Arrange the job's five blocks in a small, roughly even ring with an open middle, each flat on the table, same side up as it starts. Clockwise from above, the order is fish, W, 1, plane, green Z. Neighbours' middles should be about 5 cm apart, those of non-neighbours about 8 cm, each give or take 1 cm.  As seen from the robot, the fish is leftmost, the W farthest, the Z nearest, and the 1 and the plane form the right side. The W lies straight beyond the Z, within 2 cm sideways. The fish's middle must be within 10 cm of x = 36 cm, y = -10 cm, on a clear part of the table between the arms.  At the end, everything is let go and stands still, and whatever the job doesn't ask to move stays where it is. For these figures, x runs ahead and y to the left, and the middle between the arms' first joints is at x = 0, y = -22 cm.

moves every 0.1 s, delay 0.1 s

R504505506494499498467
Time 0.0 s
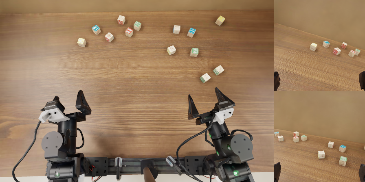C572 R555643298474500596596495526091 L440649298488510599595473514090

R507511512488498495467
R512519523477494491484
R512513529473488489500
R512514534468484487500
R511518536467480486500
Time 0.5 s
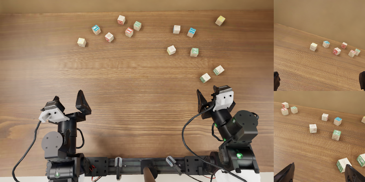C572 R564657306478538590597496526059 L440649298488510599595473514090

R514519538468480484500
R519519541470481483500
R522519540472483483500
R527520540474485482500
R525516533482489484500
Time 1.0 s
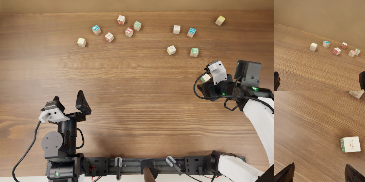C572 R570673317472586543588505547059 L440649298488510599595473514090

R521512527488491486500
R514502518495495490500
R510497514500497494500
R505494510502498497500
R502493509503499498500
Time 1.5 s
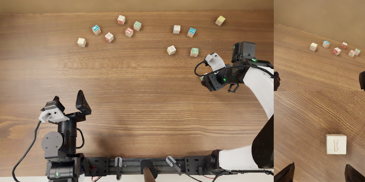C572 R576679323480595525585503553059 L440649298488510599595473514090

R502493510503499499500
R502493509
R501495508
R501498504
R500499502
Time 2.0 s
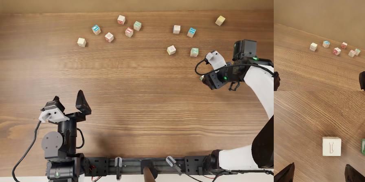C572 R576677324481594527584501554059 L440649298488510599595473514090

hold
hold
hold
hold
R501509505500500500509 L496504499494499499468
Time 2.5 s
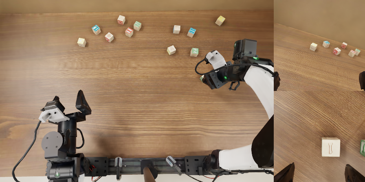C572 R576677325481594527584501554059 L440649298488510599595473514090

R502517510500500500509 L491508498487499499468
R502526514500500500505 L483512495476498497484
R502530515501500500500 L480504493471499497500
R502529511 L481504493466501497500
R501528504498500500500 L482506493464502497500
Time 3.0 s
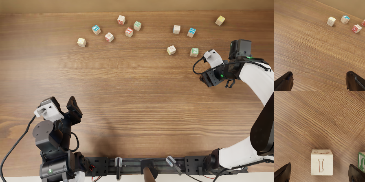C572 R577685331482594530584499554067 L432661294482546587591475532059

R499524498496500500500 L480509493463502497500
R499522496496500500500 L477510493463502498500
R499514497 L476510494465501500500
R499508496 L474510494467500501500
R499505495 L476505496475500503500
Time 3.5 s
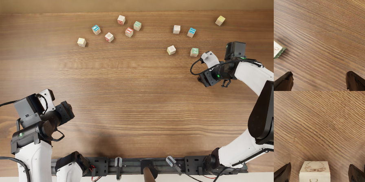C572 R578692333482594528584501554067 L427672287492590542589488544059

R499504496 L478501498482500504500
R498504496 L483495502492500505500
R498504496 L487492505498500505500
R498504495 L490491506501500504500
R498504495 L491490506501500503500
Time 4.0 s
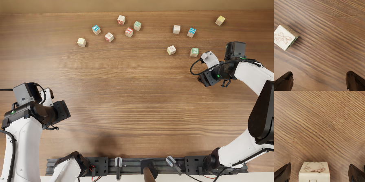C572 R578692333482594528584500554067 L423676284492598520589498546059

R499504495 L492490507502500503500
R499503495 L493491507502500503500
R499502497 L494493505
R500501498 L496496503
L498498502
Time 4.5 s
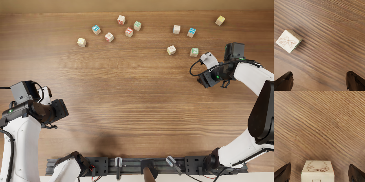C572 R578693332482595527584501554067 L421674285489597521589500546059

hold
hold
hold
R500500499500500500460 L496501499500495499508
R500500500500500500460 L491503497499489499508
R500499500500500500460 L483506494499477498505
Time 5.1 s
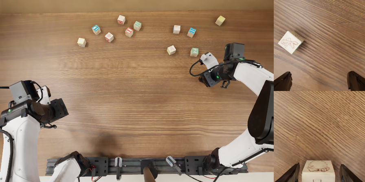C572 R577693332482595527584501554038 L420674285489597521588500547064

R500498501500500500470 L478508492499468497500
R500486503503500500471 L475510492499463497500
R500474505506500499471 L475510492499461498500
R497456508511499499471 L478512495499462498500
R494441512516499498490 L480512498500464498500
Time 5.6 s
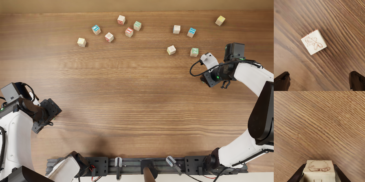C572 R577691331482594527584500554030 L411678282486598512565500576066

R469446510511495499490 L484513502501466499500
R446459506503492501490 L488514505501468500500
R427474506497491502490 L491516506502473500500
R422477511498492502490 L492517507502478500500
R420484511497493501490 L495520506500485499500
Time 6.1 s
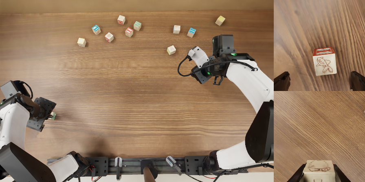C572 R558677332478593528575498566030 L405684284483598507534499594066

R420492508495494500490 L498523503498491498500
R423494508497495500490 L499521502497494498500
R425493509500496500490 L500518501497496499500
R434494509503497501490 L501511499498497499500
R442497509504498502490 L501505499
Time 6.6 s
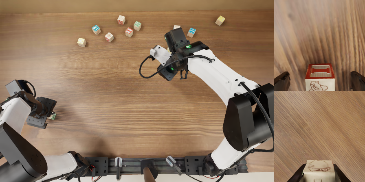C572 R524677332475595518563501578030 L403691286485599503525501597066

R457500509505500503490 L502502499
R467501511505502503490 L502502499
R478502510505503503490 L502502499
R483504510505504503490 L502502499
R490513508502503502490 L501502499
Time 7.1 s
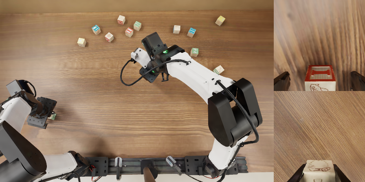C572 R508679332471593522559499580030 L403692286485599503525501597066

R496525503498503499490 L501502499
R500535500495503497490 L501502499
R501535499495503497490 L502502499
R500527500496502498490 L502502499
R500521500497502499490 L502501498
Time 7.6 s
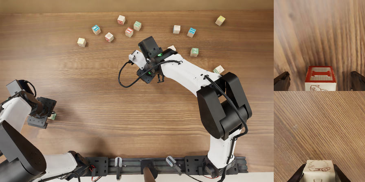C572 R506689334473594521560500580030 L403692286484599503523501597066

R499512501 L502501498
R499506501 L502501498
R500503501 L502502498
R500503501 L502501498
R500503501 L502501498
R500503501 L502501498
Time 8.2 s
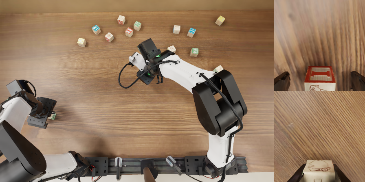C572 R506693334474594519561501580030 L403692286484599503523501597066

R500503500 L501501498
R500502500
hold
hold
hold
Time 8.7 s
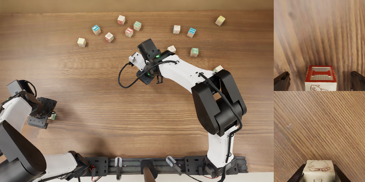C572 R506693334474595519562501579030 L403692286485599503523501597066

R500500500500500500527 L500500499500500500460
R500500500500500500527 L500500499500500500460
R500499500500500500522 L500499500500500500460
L500499500500500500470
R499489501502500501500 L498487502504500503471
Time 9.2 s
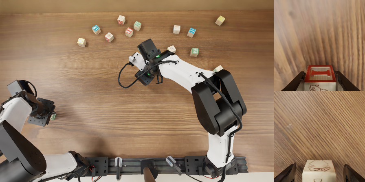C572 R506693334474595519562501578055 L403692286485599502523501597030

R498478502504500502500 L496475505508500506471
R498460505507500504500 L497457509512501508490
R499442509511500506500 L498447513513502509490
R516440523509507505500 L521454522508506504490
R534449536504514502500 L540461534503508500490
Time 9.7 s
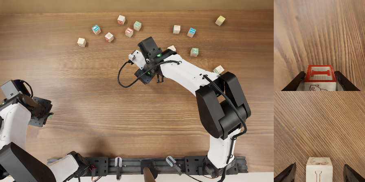C572 R506687334472593522562500579055 L405682286479597510525495597030

R555468553501521500500 L557472542500508498490
R567479566501526500500 L564480544499506497490
R570495563498527499500 L568489542497504498490
R568503557496526499500 L571493541495503499490
R552499547499520500500 L572492542499502500490
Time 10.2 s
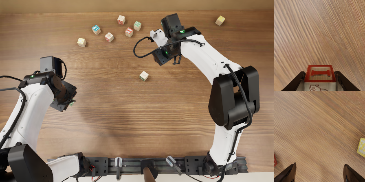C572 R529680353481595526582501558055 L432675300485599506546501589030

R540493538502515500500 L572492543502502500490
R522489524503509500500 L573493541504502500490
R511489515503505501500 L574493541504503500490
R505490509502503501500 L571495538505503499490
R505490508 L567496537507503498490
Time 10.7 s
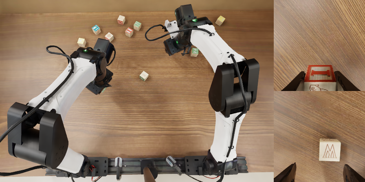C572 R540682363485595527590501544055 L464675315486599506558503582030

R505490508 L556500531507502498490
R505491508 L548503527506501498490
R505492506 L534508521506499498490
R504496503 L525510518507498497490
R502497501 L514516514504497499490
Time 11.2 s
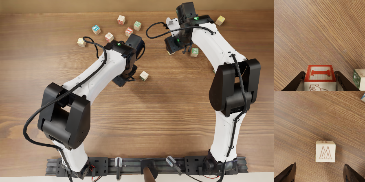C572 R541680364485595528590501543055 L485678324488599512563498577030

R500498501 L507524509499497501490
L504531505496498502490
L504531506497498502490
L504523506498498501490
L503519505
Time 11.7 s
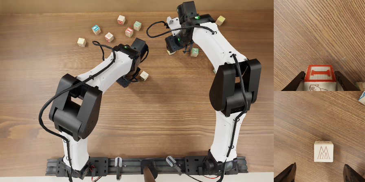C572 R541679365485595529590501543055 L486688325486599509562501578030

L504510506
L503505505
L503502504
L503502504
L503502504
L503502504
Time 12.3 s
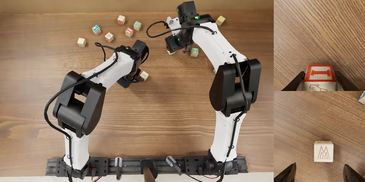C572 R541679365485595529590501543055 L487692326486599508562502578030

L503501504
L503499504
L503499504
L502499503
L501499502
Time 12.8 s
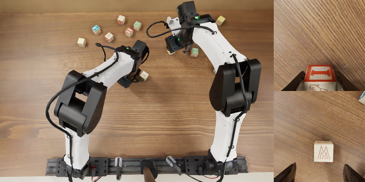C572 R541679365485595529590501543055 L487692326486599508561502579030

L501499501
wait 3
R500511504 L500499500500501500527
R500522509501502500500 L500499500500501500527
R500531512 L500498500500501500522
R501536509
